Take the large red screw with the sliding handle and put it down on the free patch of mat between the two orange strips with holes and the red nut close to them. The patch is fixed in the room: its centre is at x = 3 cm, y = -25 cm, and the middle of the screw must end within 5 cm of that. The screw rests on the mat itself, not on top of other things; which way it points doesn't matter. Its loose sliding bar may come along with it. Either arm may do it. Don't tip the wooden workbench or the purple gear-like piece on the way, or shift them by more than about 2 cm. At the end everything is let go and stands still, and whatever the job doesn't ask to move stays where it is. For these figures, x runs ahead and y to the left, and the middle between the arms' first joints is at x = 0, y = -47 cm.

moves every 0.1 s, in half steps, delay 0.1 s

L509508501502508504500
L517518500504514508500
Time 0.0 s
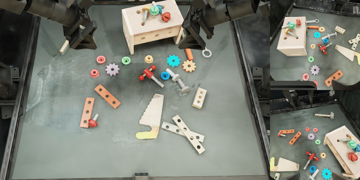C566 R535632351426566515521501598074 L471633351569570517523501403074

L533534501507526515489
L546552500508538520489
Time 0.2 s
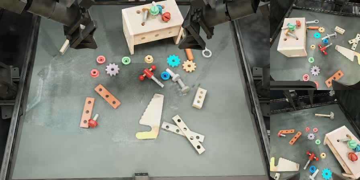C566 R535632351426566515521501598074 L472633351569570516520503402064

L553562500510546521491
L554562499511550520495
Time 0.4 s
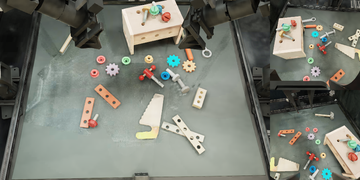C566 R535632351426566515521501598074 L477638351566575510510505401058

L556558497510554517490
L556558497510556514495
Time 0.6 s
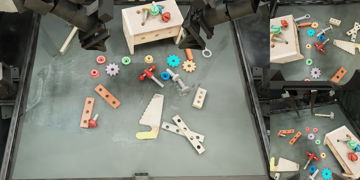C566 R535632351426566515521501598074 L481642351563577505498508400051

L557560498509556511489
L557562498508556510495
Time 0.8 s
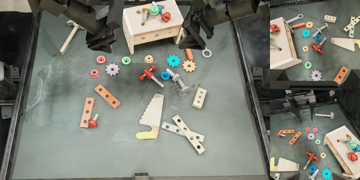C566 R535632351426566515521501598074 L485646351561579498485509402043

L559564499507556507489
L559564499507556505495
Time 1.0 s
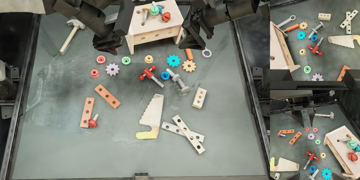C566 R535632351426566515521501598074 L490650351559581492472510405035

L558566501506556502491
L559566502506556499500
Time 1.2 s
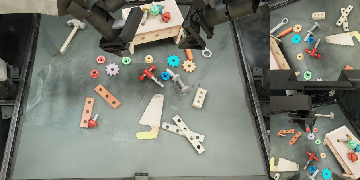C566 R535632351426566515521501598074 L495655350556581485460511409029

L557564503504554498500
L549560502503550495500
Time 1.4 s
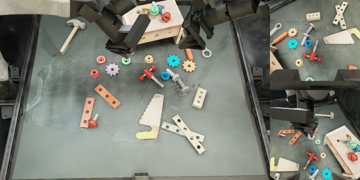C566 R535632351426566515521501598074 L499659350554581479448513415026

L540554501502542497500
L533546501501532498500
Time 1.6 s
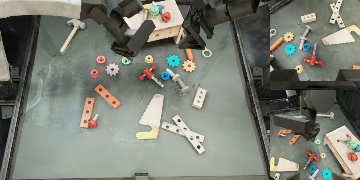C566 R535632351426566515521501598074 L503662350553581474440514421026

L529540500500522500500
L520540502499516502500
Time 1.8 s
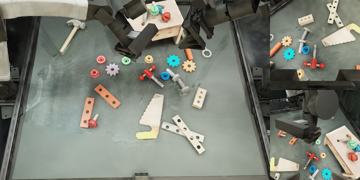C566 R535632351426566515521501598074 L506663350553580472436516425026

L516540501498512503500
L513540502498510503500
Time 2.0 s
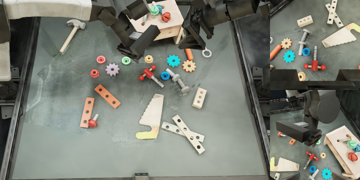C566 R535632351426566515521501598074 L507665350552580470434516427026

L513538502498508503500
L513538502499506504500
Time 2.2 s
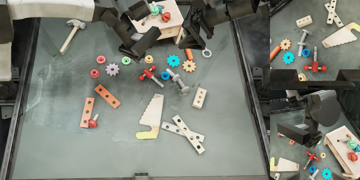C566 R535632351426566515521501598074 L508666350552580469433516428026

L515538503499506504500
L511534502498506506500
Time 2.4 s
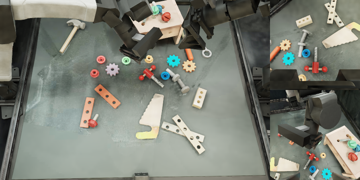C566 R535632351426566515521501598074 L509667351552580469432516428026

L506532502498506506500
L501530498497504505500
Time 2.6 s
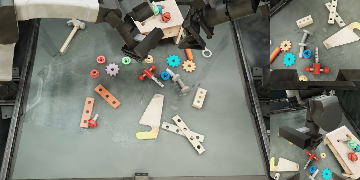C566 R535632351426566515521501598074 L510667351552580469432517429026

L497528498497504505500
L497530498498504506500
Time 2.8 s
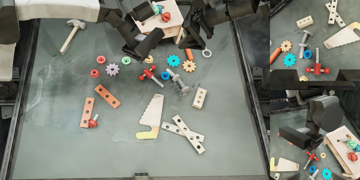C566 R535632351426566515521501598074 L510667351552580469432517429026

L496530499498504506500
L496528499498502506500
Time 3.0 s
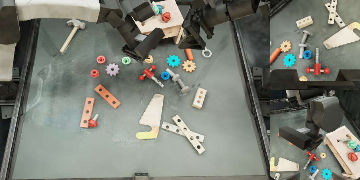C566 R535632351426566515521501598074 L510668351551580468431516429026

L496520499
L497510501
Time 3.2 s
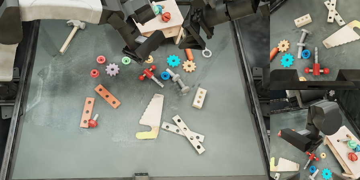C566 R535632351426566515521501598074 L510670351550580468431515430026

L497504501
L497504501
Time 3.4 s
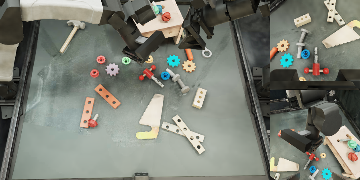C566 R535632351426566515521501598074 L510670351550581467430514430026

L497504501
L497504501
L497504501
L497504501
L497504501
L497504501
L497504501
L497502501
L497502501
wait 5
L516508484499502504500
L532514471499502509500
L557518459500502510500
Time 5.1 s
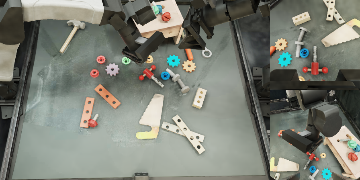C566 R535632351426566515521501598074 L510673350545582466430510430026

L575506447504504505500
L566492453
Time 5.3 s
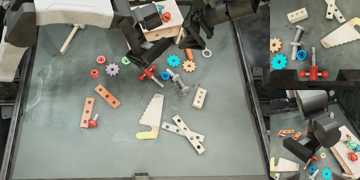C566 R535632351426566515521501598074 L514677346541584465428506431026

L552500468504498501500
L536510483503494507500
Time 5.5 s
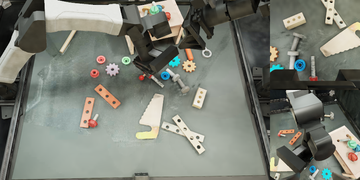C566 R535632351426566515521501598074 L518678342539585464426505432026

L533520491504492508500
L530520489504494508500
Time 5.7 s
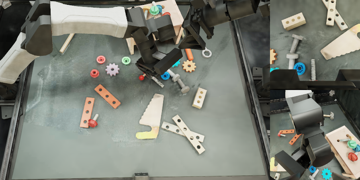C566 R535632351426566515521501598074 L519681343536586465428502431026

L523504487504496501500
L522496489504496498500
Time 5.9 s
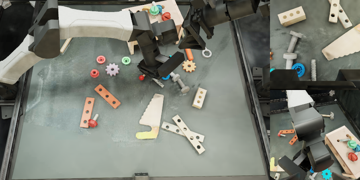C566 R535632351426566515521501598074 L520684342533588465428499431026

L522492493504496498500
L521498495
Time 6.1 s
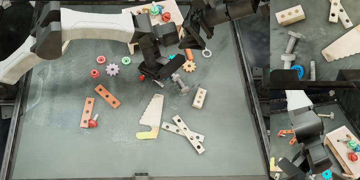C566 R535632351426566515521501598074 L520685342533588465429499430026

L516504494503496499500
L515498493
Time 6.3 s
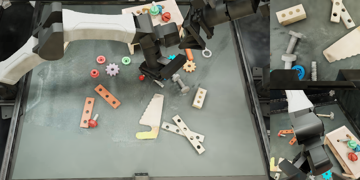C566 R535632351426566515521501598074 L520686342532588466429498430026

L517498493
L516500494504498498500
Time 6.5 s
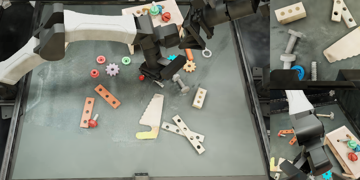C566 R535632351426566515521501598074 L520687342532588465429498429026

L515502493
L515500493
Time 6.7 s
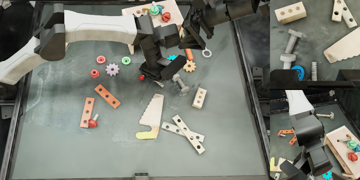C566 R535632351426566515521501598074 L521687342532588466429498429026

L515498493
L515498493
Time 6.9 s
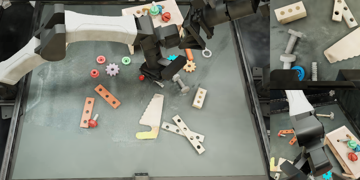C566 R535632351426566515521501598074 L521687342532588466429498429026

L515496493
L512496494
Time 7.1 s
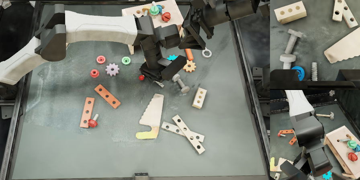C566 R535632351426566515521501598074 L521687342531588466429498429026

L513494492
L512494494
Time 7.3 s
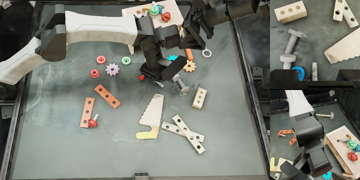C566 R535632351426566515521501598074 L521687342531589467430498429026

L512494494
L508494496
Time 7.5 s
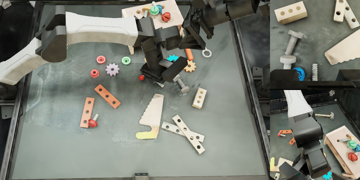C566 R535632351426566515521501598074 L522688341532589467430499429026

L506494499
L503494502
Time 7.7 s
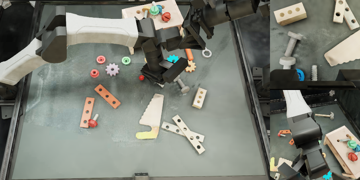C566 R535632351426566515521501598074 L522687341532589467430499429026

L503494502
L501496503
L501496503
hold
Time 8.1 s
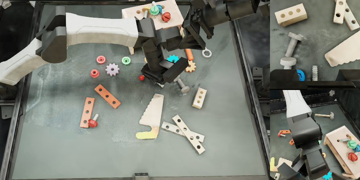C566 R535632351426566515521501598074 L522687341532589467430500429026

hold
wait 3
L500498500500500500475
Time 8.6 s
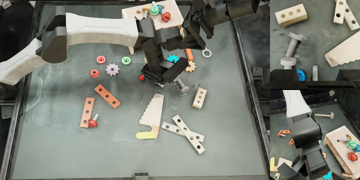C566 R535631351426566515521501598074 L522687341532589467430500429026

L500498500500500500475
L500498500500500500489
